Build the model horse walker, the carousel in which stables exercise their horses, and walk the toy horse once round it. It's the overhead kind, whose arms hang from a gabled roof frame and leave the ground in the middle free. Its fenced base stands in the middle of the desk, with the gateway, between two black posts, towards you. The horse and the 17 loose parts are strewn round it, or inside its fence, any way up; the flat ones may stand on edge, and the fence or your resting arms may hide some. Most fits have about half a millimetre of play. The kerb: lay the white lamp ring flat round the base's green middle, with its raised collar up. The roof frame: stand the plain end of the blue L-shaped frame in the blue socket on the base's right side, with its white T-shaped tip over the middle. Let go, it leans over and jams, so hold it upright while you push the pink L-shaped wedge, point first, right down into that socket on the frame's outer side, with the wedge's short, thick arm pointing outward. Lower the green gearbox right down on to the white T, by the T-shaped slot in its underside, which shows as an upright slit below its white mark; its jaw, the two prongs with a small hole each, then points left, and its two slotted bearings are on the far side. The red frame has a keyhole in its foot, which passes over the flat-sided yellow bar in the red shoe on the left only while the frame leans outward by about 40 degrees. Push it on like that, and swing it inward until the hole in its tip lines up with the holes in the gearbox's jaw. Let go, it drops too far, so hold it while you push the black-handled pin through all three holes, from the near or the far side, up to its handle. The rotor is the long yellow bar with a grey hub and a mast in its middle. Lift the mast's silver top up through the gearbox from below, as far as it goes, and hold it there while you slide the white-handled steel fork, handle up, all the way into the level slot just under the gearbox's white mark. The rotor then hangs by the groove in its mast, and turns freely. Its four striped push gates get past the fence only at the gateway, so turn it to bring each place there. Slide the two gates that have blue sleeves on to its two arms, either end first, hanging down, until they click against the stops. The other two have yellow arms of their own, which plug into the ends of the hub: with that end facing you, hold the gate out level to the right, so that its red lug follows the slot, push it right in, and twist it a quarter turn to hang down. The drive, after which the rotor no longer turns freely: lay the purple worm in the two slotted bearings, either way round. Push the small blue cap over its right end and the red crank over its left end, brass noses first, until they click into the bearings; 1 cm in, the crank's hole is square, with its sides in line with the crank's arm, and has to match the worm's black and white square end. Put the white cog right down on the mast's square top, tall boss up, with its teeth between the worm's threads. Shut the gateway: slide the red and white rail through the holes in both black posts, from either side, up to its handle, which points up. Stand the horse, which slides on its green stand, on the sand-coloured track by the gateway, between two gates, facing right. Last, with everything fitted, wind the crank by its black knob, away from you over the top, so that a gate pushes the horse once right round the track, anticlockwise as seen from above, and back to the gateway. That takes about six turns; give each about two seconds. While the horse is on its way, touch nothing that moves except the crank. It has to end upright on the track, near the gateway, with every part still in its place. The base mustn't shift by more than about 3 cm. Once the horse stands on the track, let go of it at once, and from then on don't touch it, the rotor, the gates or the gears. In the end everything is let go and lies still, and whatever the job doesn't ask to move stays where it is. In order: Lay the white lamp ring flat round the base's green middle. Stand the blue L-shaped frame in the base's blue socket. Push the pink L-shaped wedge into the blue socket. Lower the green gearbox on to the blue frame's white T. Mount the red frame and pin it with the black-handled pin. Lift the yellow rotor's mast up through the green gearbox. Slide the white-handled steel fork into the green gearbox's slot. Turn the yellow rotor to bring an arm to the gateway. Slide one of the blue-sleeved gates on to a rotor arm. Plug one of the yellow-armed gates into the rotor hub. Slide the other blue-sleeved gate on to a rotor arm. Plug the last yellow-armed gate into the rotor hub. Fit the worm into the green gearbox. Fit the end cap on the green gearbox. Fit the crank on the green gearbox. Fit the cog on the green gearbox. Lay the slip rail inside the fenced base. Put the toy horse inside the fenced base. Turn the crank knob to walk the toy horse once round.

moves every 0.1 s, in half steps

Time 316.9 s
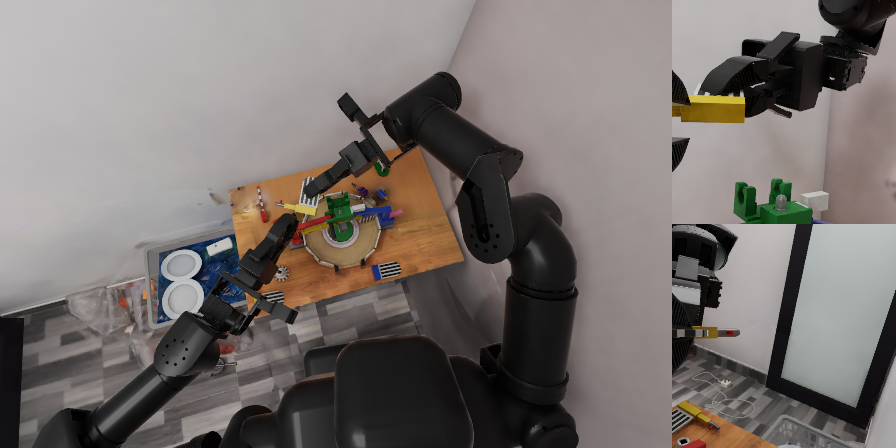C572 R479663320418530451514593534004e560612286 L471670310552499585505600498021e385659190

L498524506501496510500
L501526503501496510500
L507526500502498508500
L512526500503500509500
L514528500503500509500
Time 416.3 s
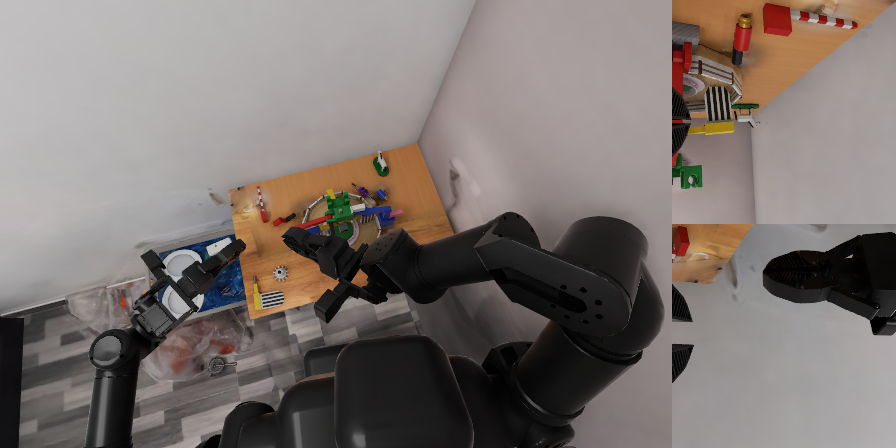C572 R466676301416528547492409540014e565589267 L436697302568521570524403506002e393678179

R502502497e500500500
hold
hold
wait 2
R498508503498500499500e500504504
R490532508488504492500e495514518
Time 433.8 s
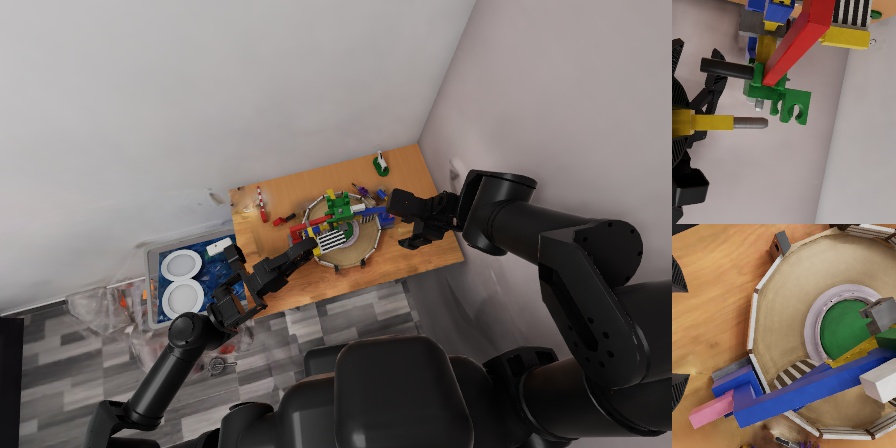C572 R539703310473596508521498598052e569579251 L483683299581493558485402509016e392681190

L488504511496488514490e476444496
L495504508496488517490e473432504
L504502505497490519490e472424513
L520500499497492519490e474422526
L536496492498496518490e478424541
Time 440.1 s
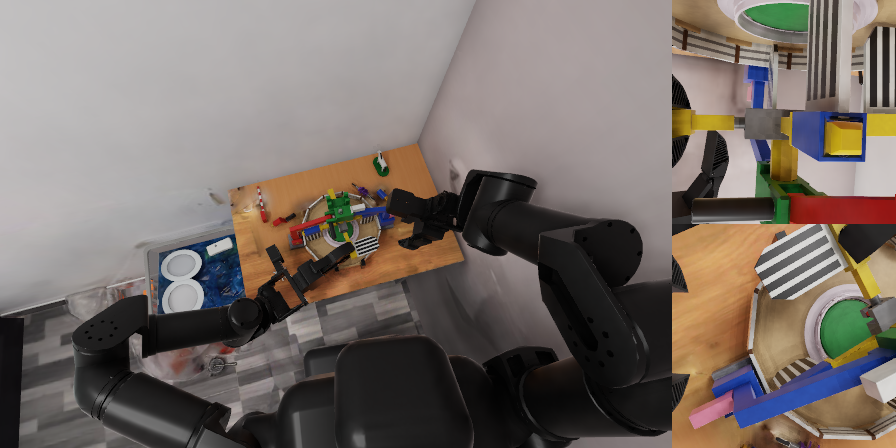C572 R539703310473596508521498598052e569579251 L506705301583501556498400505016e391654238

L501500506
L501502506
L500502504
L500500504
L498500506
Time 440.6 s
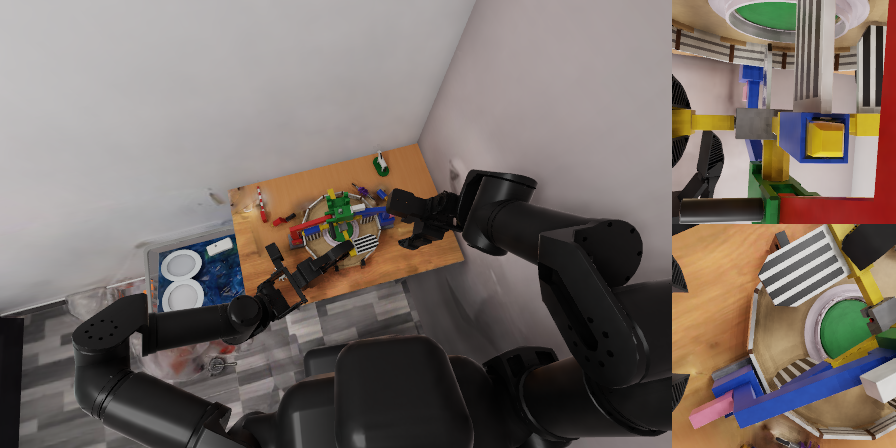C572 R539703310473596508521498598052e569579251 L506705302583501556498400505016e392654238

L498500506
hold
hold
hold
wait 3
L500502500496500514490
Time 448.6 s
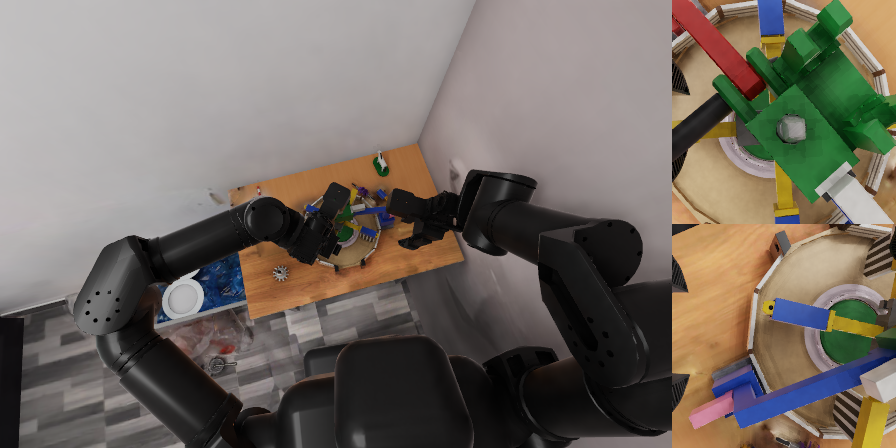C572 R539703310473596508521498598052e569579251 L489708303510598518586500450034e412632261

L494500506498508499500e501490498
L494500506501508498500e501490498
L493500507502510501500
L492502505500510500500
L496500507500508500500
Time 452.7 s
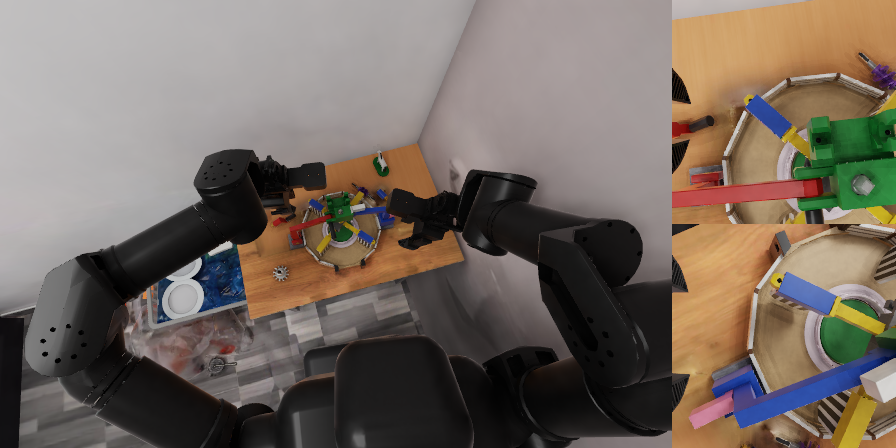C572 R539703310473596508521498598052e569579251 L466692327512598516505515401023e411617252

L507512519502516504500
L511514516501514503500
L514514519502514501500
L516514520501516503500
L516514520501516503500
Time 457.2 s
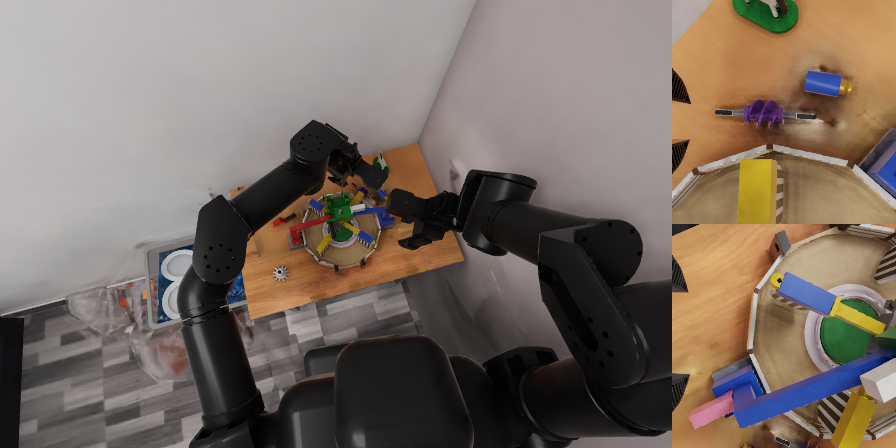C572 R539703310473596508521498598052e569579251 L502715355511598516440520423023e444638277

L503504502
L506504502500502500500
L509504501
L508504503
L506504502500504500500
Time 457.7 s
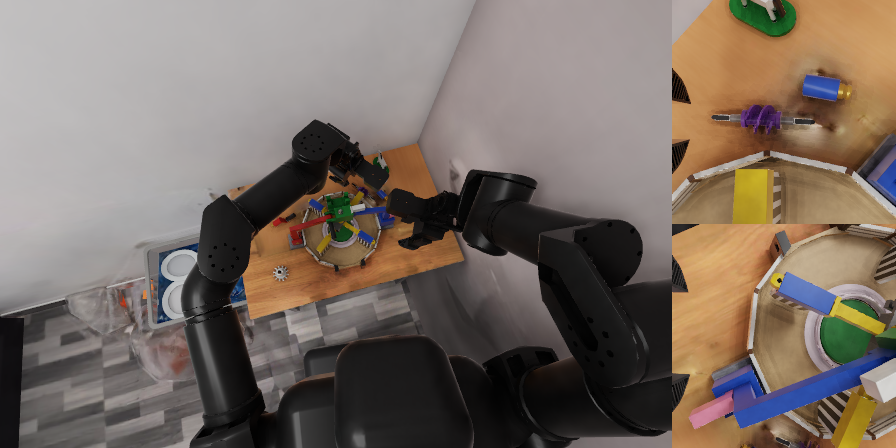C572 R539703310473596508521498598052e569579251 L503715355511598516439520423023e446639278

L506504502e501518503
L506504502e501520503
L510504499
L503502502
hold
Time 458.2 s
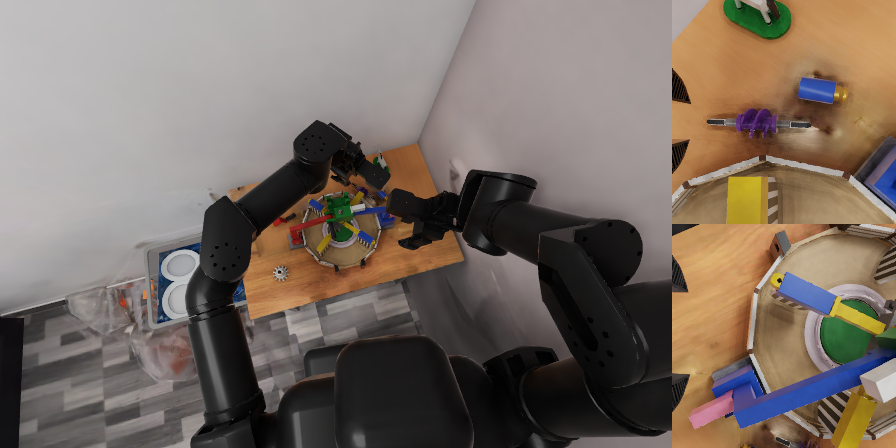C572 R539703310473596508521498598052e569579251 L505716356511598516438520424023e446642278

hold
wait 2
L505528503501502498500e503516502
L515582510506502494500e507544504
L516598505504502493500e508552503
L506560494e503530502
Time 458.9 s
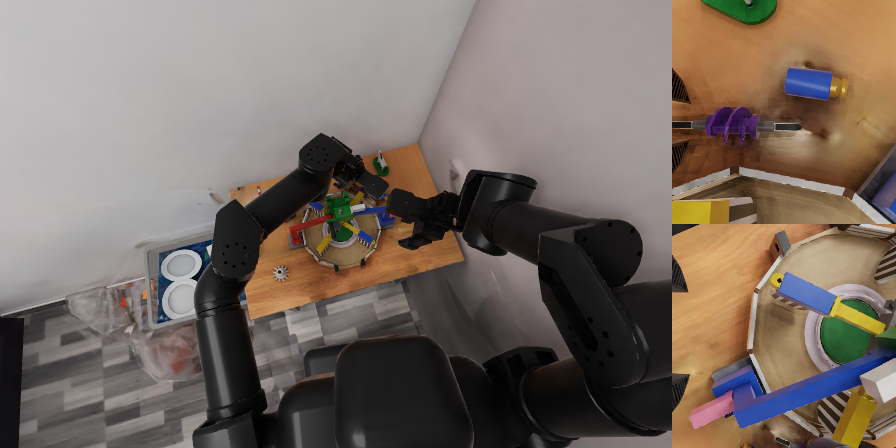C572 R539703310473596508521498598052e569579251 L507729357515597519438524426023e448649279

L500514500
hold
hold
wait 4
L499502497500500500478
L499502497500500500478
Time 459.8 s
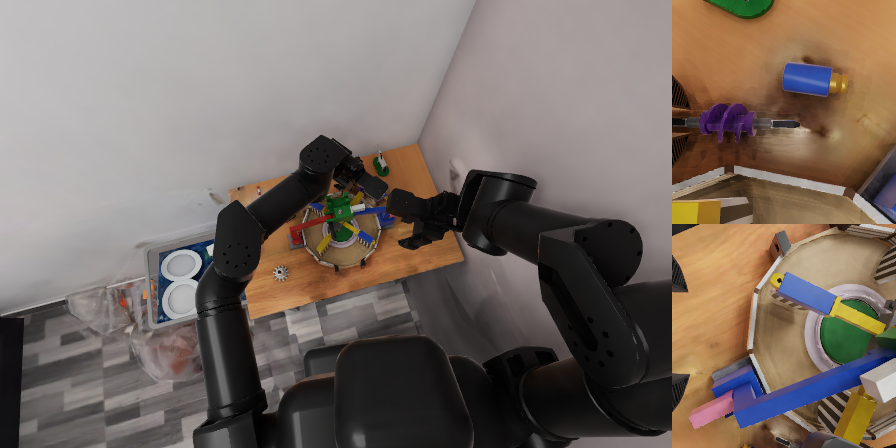C572 R539703310473596508521498598052e569579251 L507730357515597519437524426010e448650279

L499498502501498498486
L497496505
L498496503
L498496503
L498496503
L498496503
L498496503
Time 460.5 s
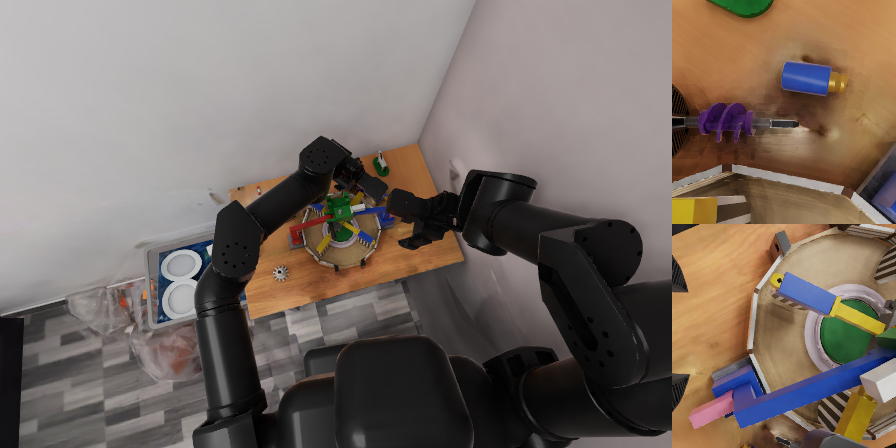C572 R539703310473596508521498598052e569579251 L507730357515597519438524425005e448650279

L500496504
L501496503
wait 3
R500494512e501502506
R496478540e500506512
R489456572e500508519
R485444586e499510523
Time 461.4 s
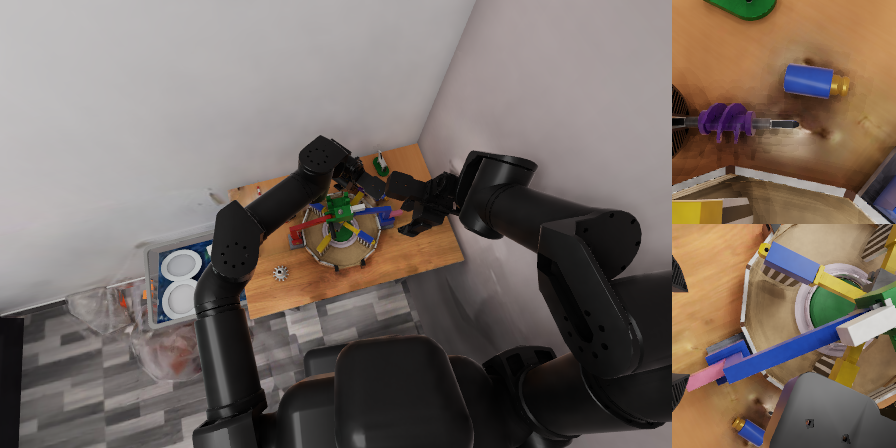C572 R538699317474596507521499598052e569580253 L507730357515597519438525425005e447650279

R482444579e499510521
R487460553e497508515
R492482523e500504507
R500496504
hold
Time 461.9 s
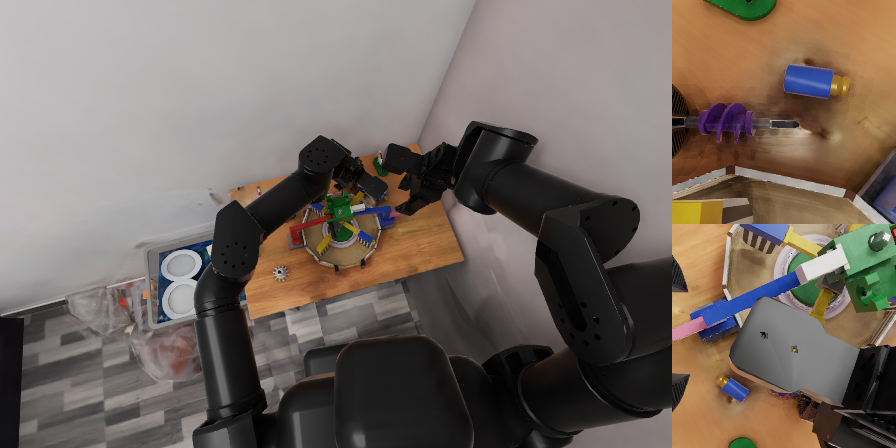C572 R536690328473596508521498598052e569581255 L507730357515597519438525425005e447649279

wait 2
L500482500
L500462500
L490436501502498497496
L481420500502496494496
L470408502504490486496
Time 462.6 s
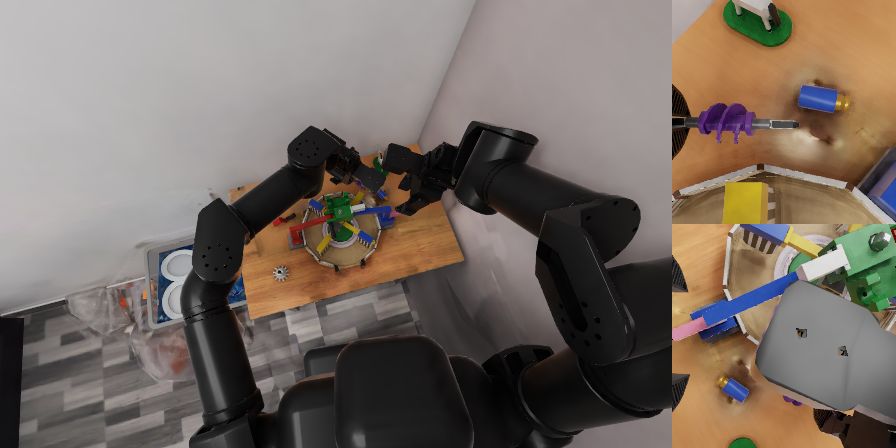C572 R536690328473596507521498598052e569581255 L505716357519596521441528424005e441643277

L468402501507486481496
L469400499507484478496
L479398499507482478496e437478472
L479398496507480478496e443480470
L479398491507478478496
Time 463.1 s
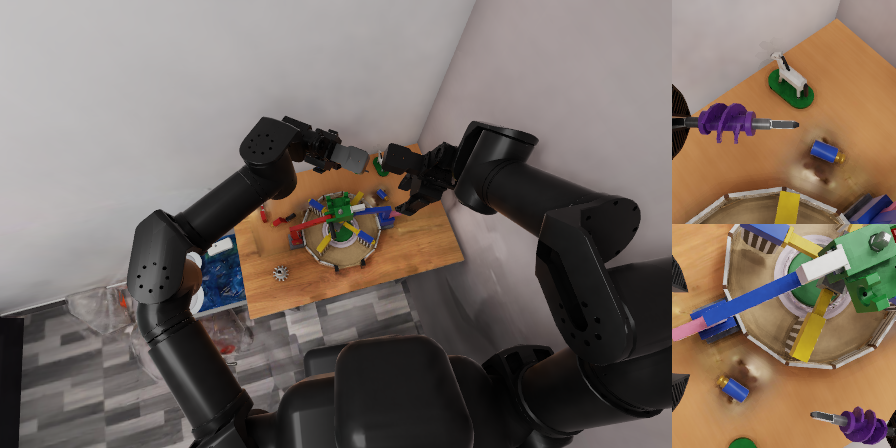C572 R536690328473596507521498598052e569581255 L497691357532590531463542417005e425635270

L476402489506474480496
L474406485505472482496
L473420480504470486496
L472432473504470491496
L481458471502478497496
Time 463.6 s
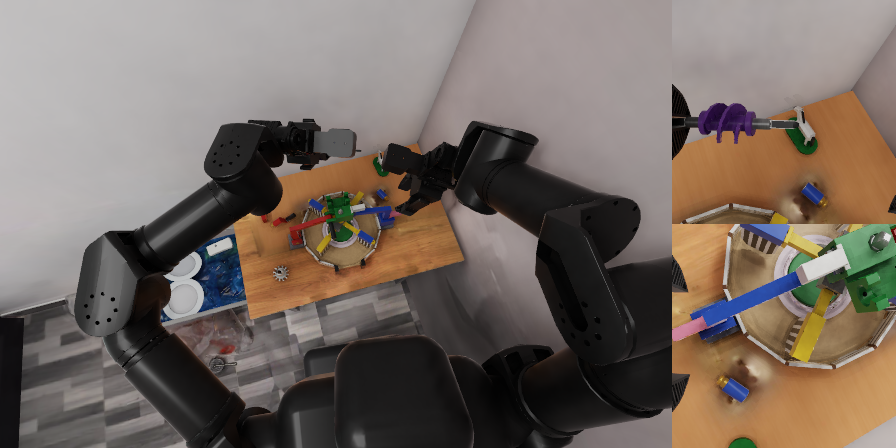C572 R536690328473596507521498598052e569581255 L490671352533584543492548413005e416629262

L486478477502482501496
L489488476501484503496
L487486475501486503496
L493490486500492500496
L494498484499492502496
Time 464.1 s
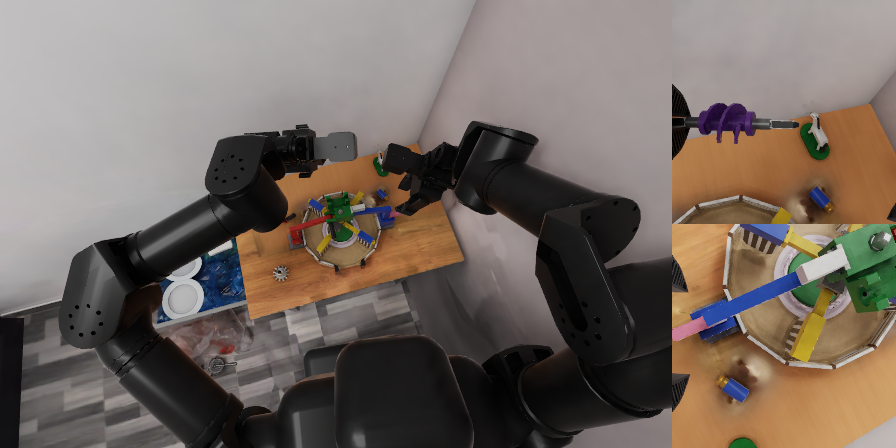C572 R536690328473596507521498598052e569581255 L486668347526584547503548412005e414625260

L491504477500486504496
L491502473500486507496
L494502472500488507496
L499502480500492504496
L500506478498494506496
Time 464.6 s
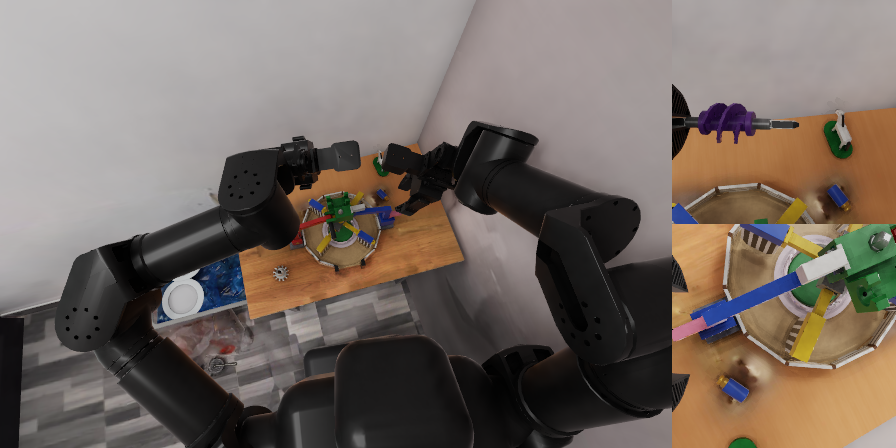C572 R536690328473596507521498598052e569581255 L483668342516586549511548413005e415623260

L497510475499492509496
L501512472499492509496
L501512472499492509496
L501512472499490509496
L503508481498494506496e513482501
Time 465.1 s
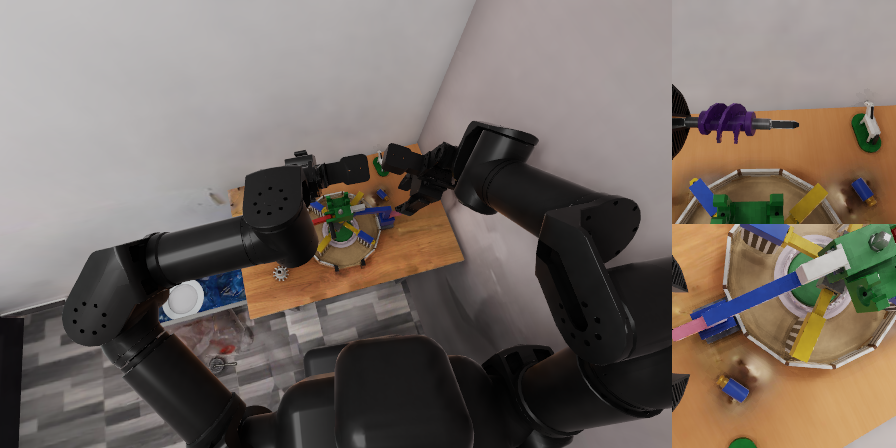C572 R536690328473596507521498598052e569581255 L482671335505587549515548414005e419622262

L506512483498498506496e514480500
L501508484500494507496
L506514480499494509496
L510514480498496506496
L504508486500496507496
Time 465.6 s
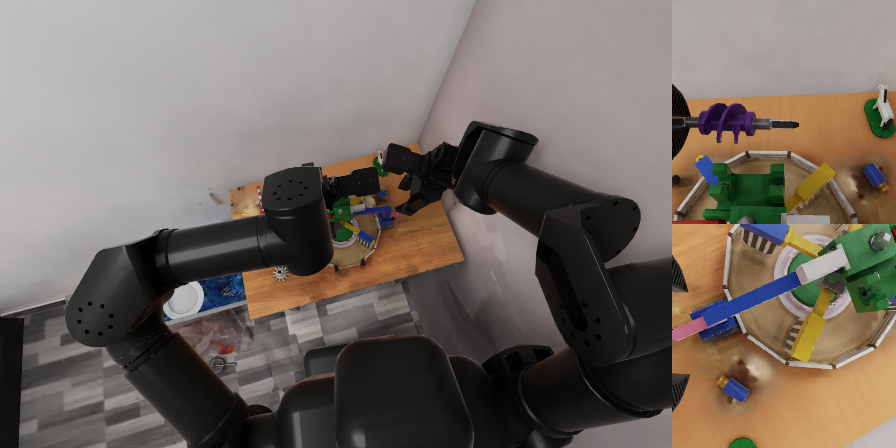C572 R536690328473596507521498598052e569581255 L483674330498587549516549414005e424616262

L500508488500494507496
L500508488500496504496
L501504491500496504496
L502506494e517474492
L504506498
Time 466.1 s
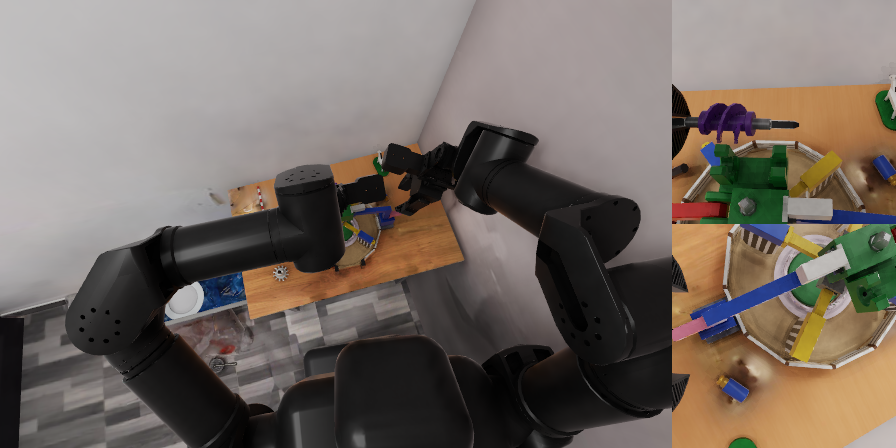C572 R536690328473596507521498598052e569581255 L483676327493587548517549414005e428610261

L500506500501498503496
L505510496
L507512497e515476491
L505510496499498502496e515466484
L497502501
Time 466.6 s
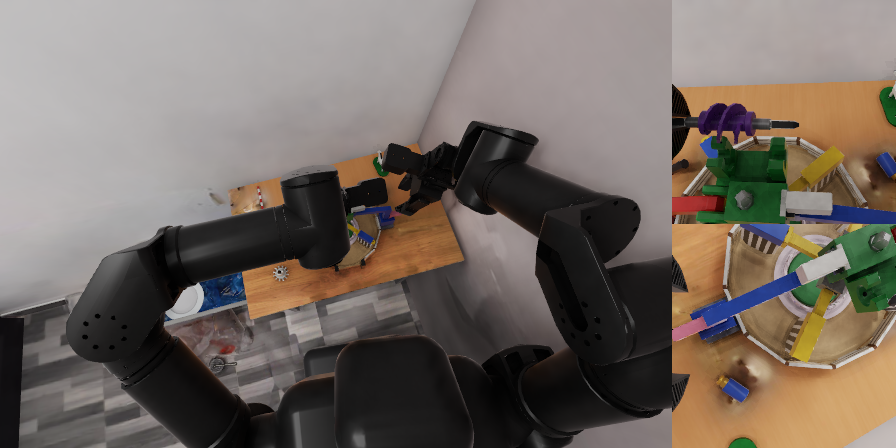C572 R536690328473596507521498598052e569581255 L484678326491587548517549415005e431606259

L502504501
L503508499e513478487
L504510498e518470483
L497504501501498503496
L501506498
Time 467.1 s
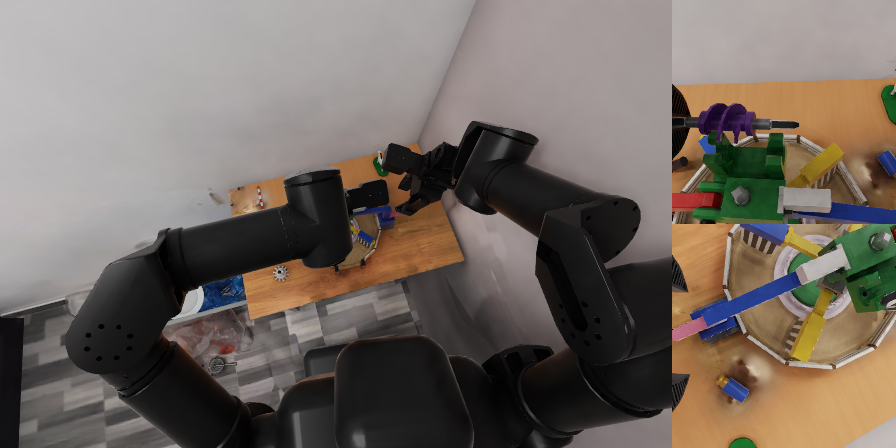C572 R536690328473596507521498598052e569581255 L484680326490587548518549415005e433603257

L504508498e519478489
L501508498501500503496e521472485
L497504501
L501508498
L504508498
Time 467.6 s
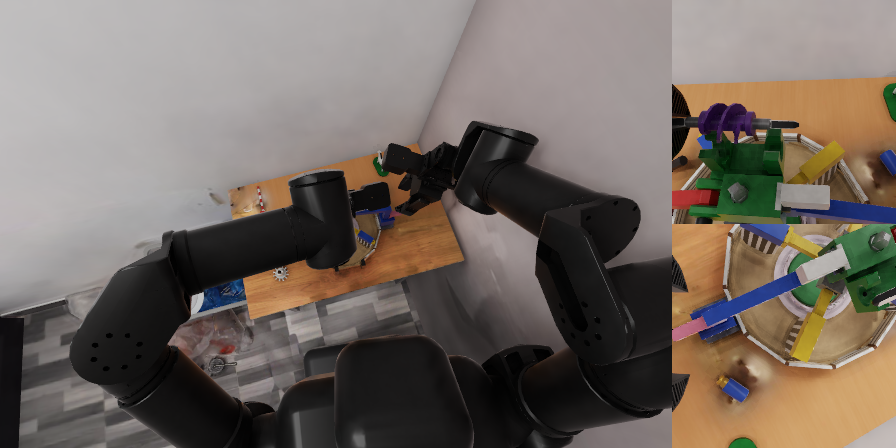C572 R536690328473596507521498598052e569581255 L485681325489587549517550415005e435599255

L504506498e514486493
L503504499e514486493
hold
hold
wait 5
L500502500499498502496
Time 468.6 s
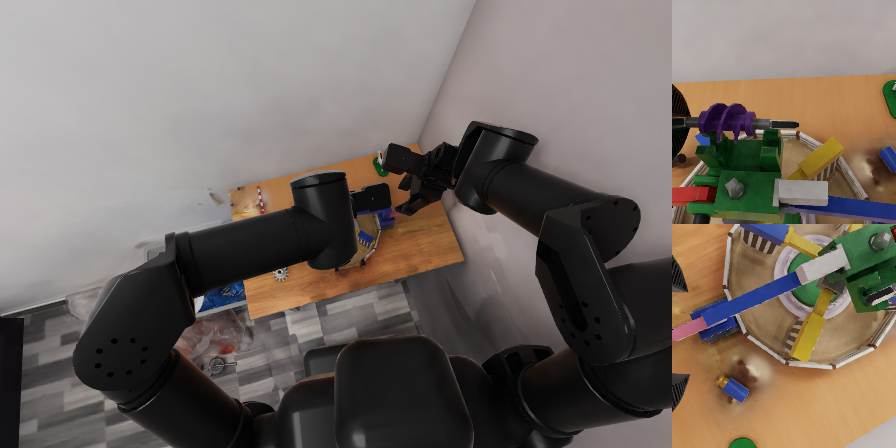C572 R536690328473596507521498598052e569581255 L485682325489587548517549415005e437597254

L501506498
L499508497
L498508499
L499508497e506492494
L501508498e509492494
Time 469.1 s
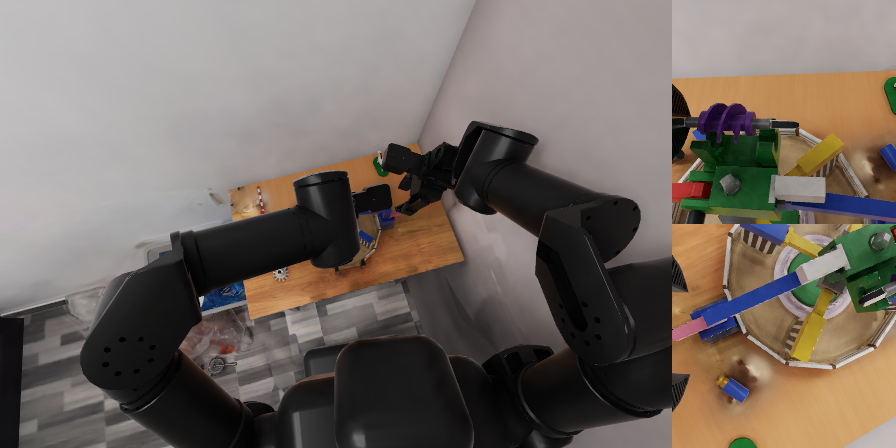C572 R536690328473596507521498598052e569581255 L485683325488587548518549415005e438597255

L498506499
L499508497
L502508497500498500496
L502508497
L500508500
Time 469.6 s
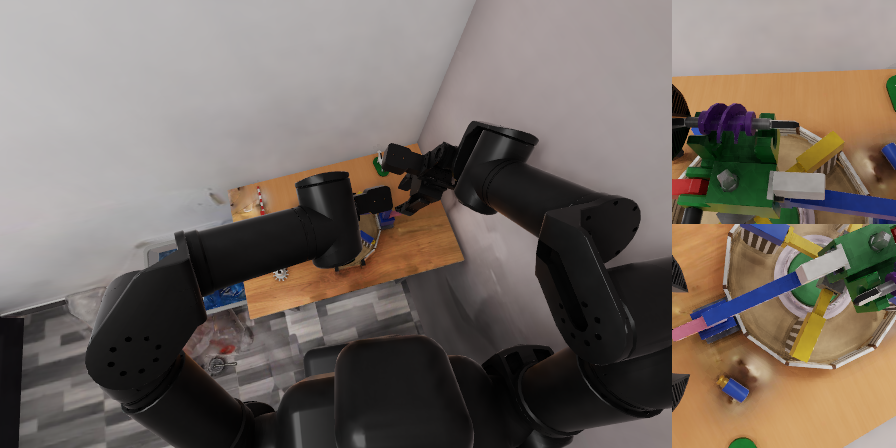C572 R536690328473596507521498598052e569581255 L486684325488587548518550415005e439597255

L500508500
L501510498
L501510498
L501508498
L501508498
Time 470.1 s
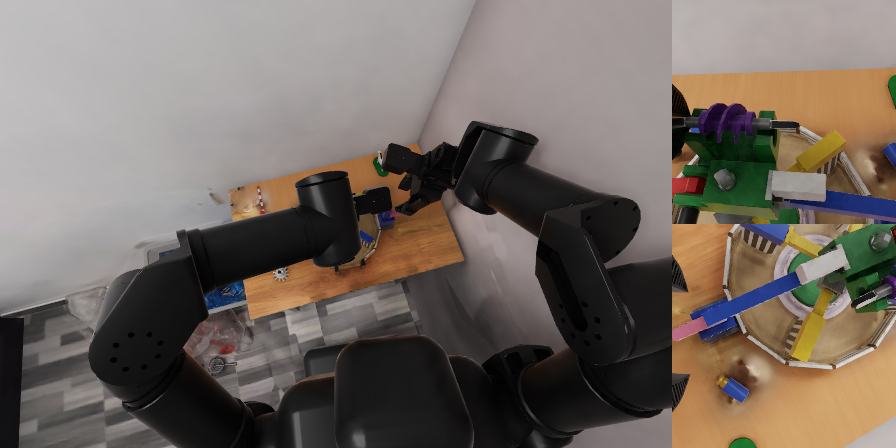C572 R536690328473596507521498598052e569581255 L485686325487587548518550415005e439597255

L501510498
L499510497
L500510496
L501510498
L501510498
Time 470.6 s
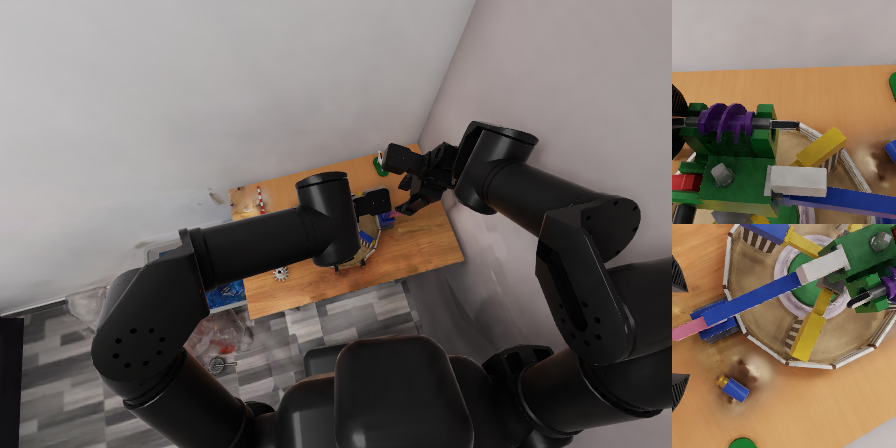C572 R536690328473596507521498598052e569581255 L485688325487587548518550415005e439598256

L501510498
L501508498
L501510498
L501510498
L502508497
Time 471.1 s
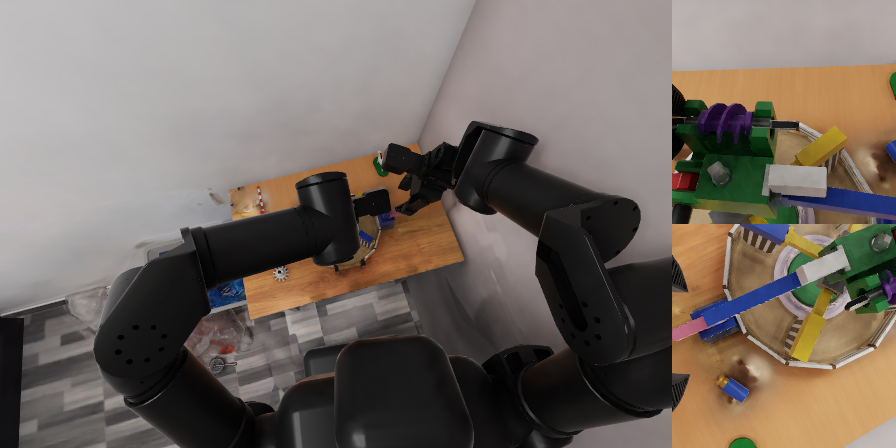C572 R536690328473596507521498598052e569581255 L485689325487587548518550415005e439599257

L500500500
hold
hold
hold
L500504500
L500506500502502501496
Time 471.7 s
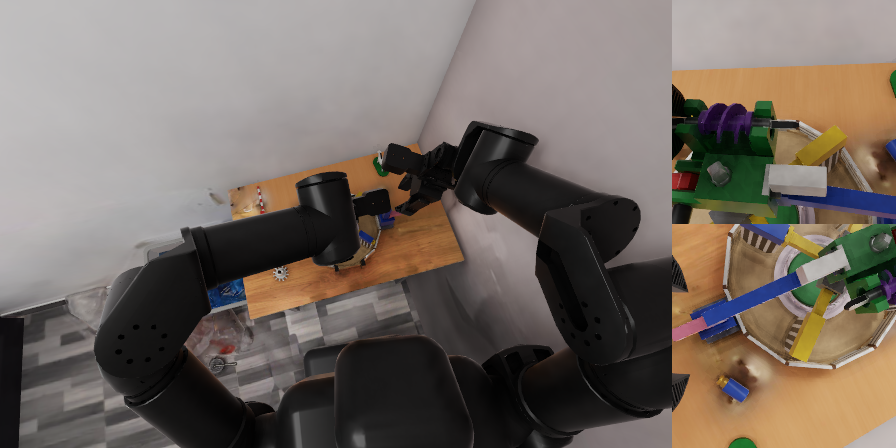C572 R536690328473596507521498598052e569581255 L485689325487587548518550415005e439599257

L500506500
L501506498
L501506498
L501506498
L499504497
L499504497
L501504498
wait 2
L501502498500500500520
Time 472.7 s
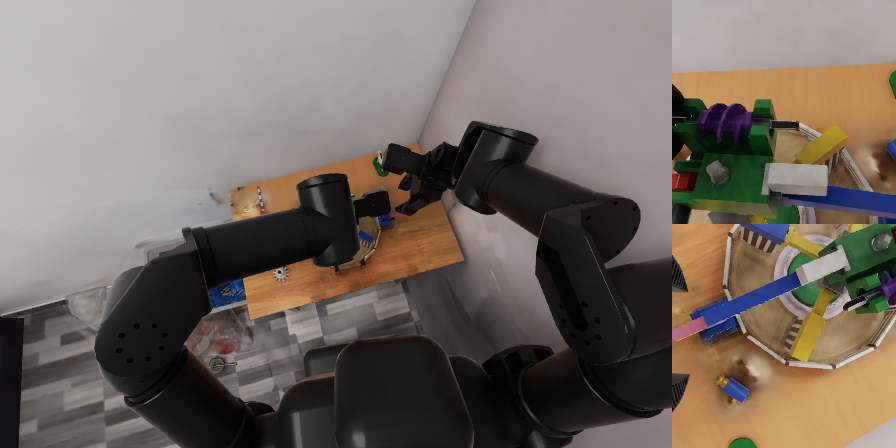C572 R536690328473596507521498598052e569581255 L485689325487586549517551416006e439599257

L500500500502500501520
L500500500502500501516
L500500500500500500507
hold
hold
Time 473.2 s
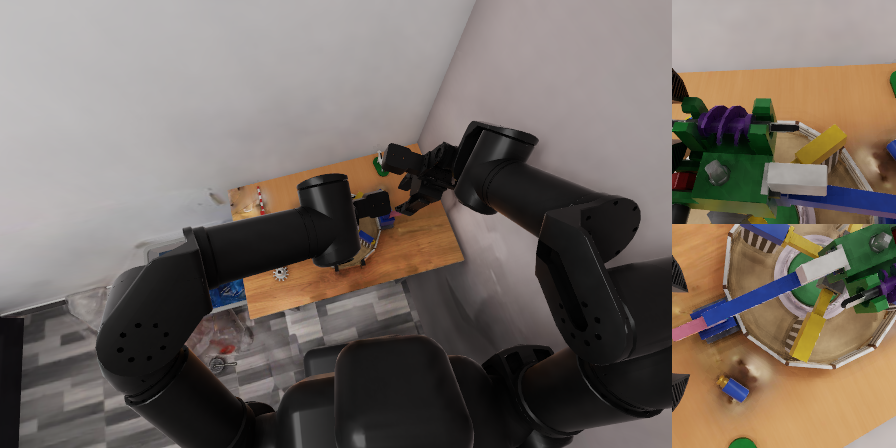C572 R536690328473596507521498598052e569581255 L485690325487586549517551416024e440598256

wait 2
L487492487507506514500e512488493
L461476468521520545500e536466478
L457472460521524552500e545462474
L477484476510514528500e524480485
L492494495502502508500
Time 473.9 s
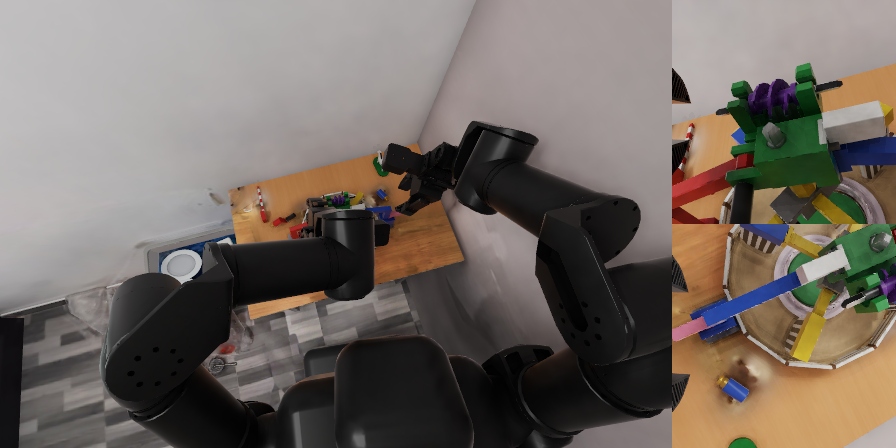C572 R536690328473596507521498598052e569581255 L479685320473574562493562422024e445593253

hold
hold
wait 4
R501500503e501502503
R502500508504496498500e500502504
R505502518508492495500e498502506
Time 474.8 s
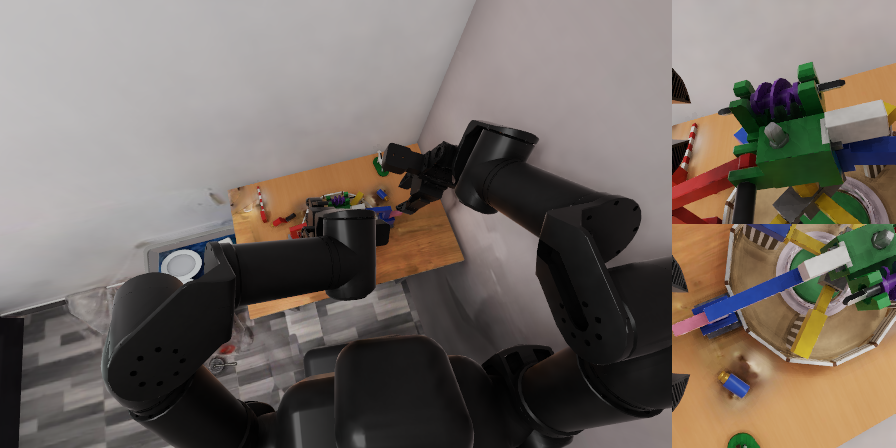C572 R536690330474596509519496598052e569581256 L479685320472574561492562422024e446593253

R505502529512488493500e497504508
R508500539516484489500e498506511
R507498545522480488500e498506511
R502496552524478489500e498506511
R500494555525476487500e497508512
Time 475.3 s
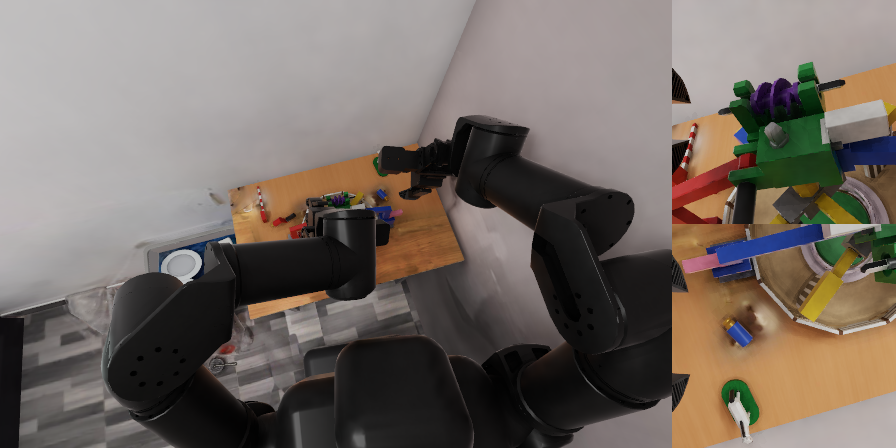C572 R538689341482596523501476597052e569583258 L479685320472574561492562422024e446593253

R497492560528472487500e496508514
R489488562530466486500e497510515
R484486561530464486500e496510517
R476484559530462486500e496510517
R471484555530460486500e495512518
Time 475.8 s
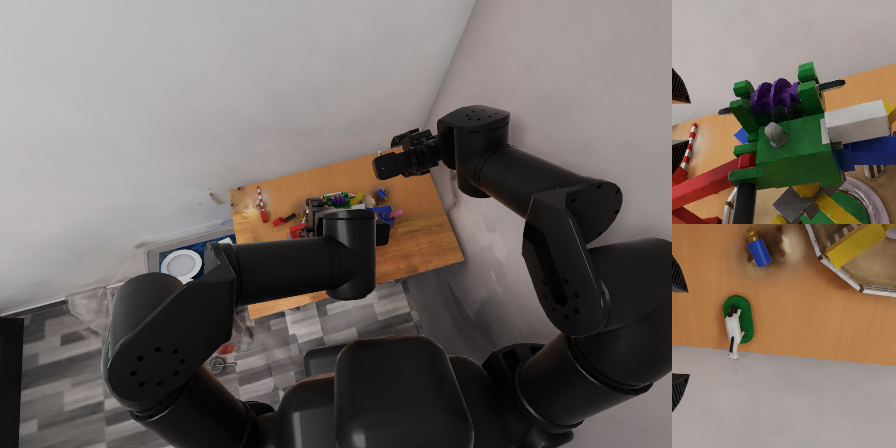C572 R534685357483588544465452581052e568585262 L479685320472574561492562422024e446593253

R462486547529456488500e495512518
R458488539528454490500e495514518
R454490530526452489500e495514518
R453494522524450489500e495514518
R450500511521450490500e494516520
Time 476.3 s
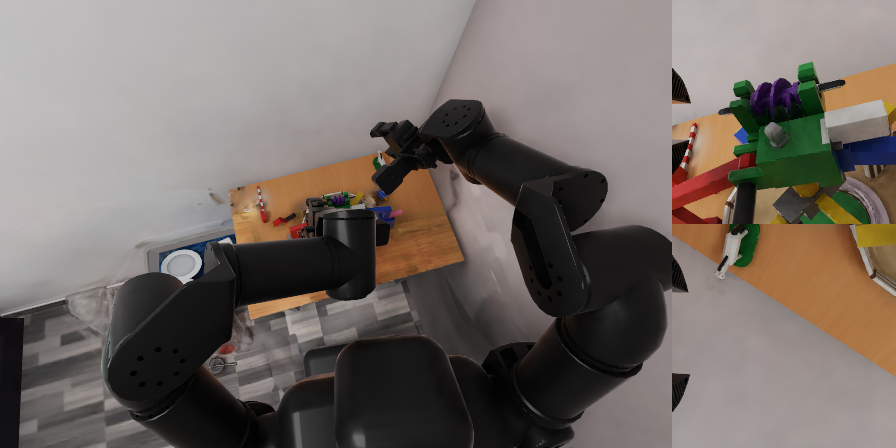C572 R524681366470578555434442547052e567588266 L479685320472574561492562422024e446593253

R457508501518450488500e495516518
R460512488515450488500e495516518
R466518483510450488500e495516518
R474524474506450487500e495516518
R482528469505454489500e494516517
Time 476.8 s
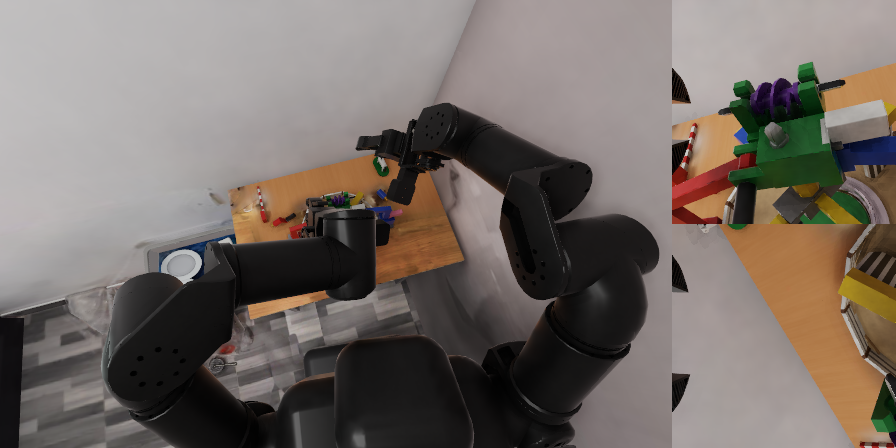C572 R514685361453576545414448498052e566592271 L479685320472574561492562422024e446593253

R493530467501456487500e495514516
R502534463498458484500e495516516
R510532466497462486500e496516514
R517534463495464485500e496514514
R523532467495468485500e497514512
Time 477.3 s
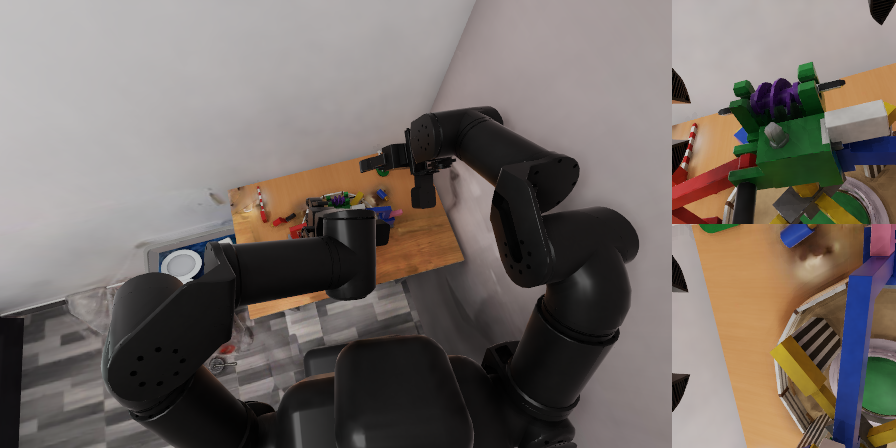C572 R517693352451583526415460467052e565595274 L479685320472574561492562422024e446593253

R527530470493470486500e497514512
R533528471493474486500e497514512
R534524477493478486500e496510509
R533520478491482487500e496510509
R529516485495486490500e497508508
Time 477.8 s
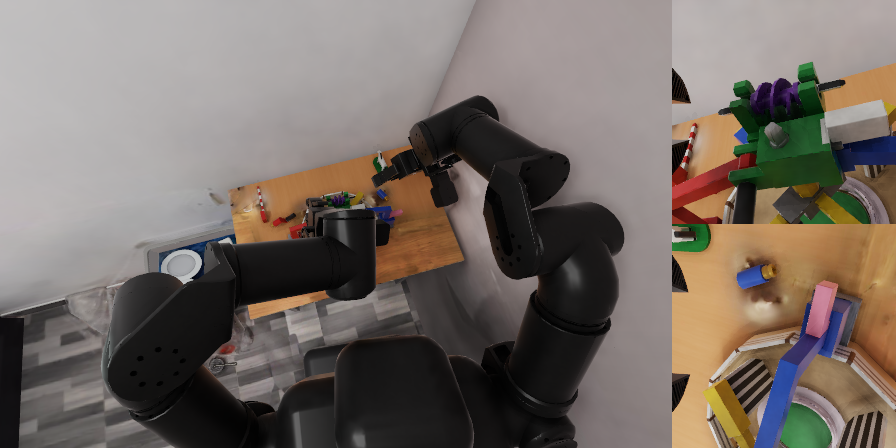C572 R526699345458590510419468451052e565598277 L479685320472574561492562422024e446593253

R526514486495488490500e498506506
R522510488495490492500e498506506
R514508493496494495500e500506504
R510506495e498504503
R502504497e499502502
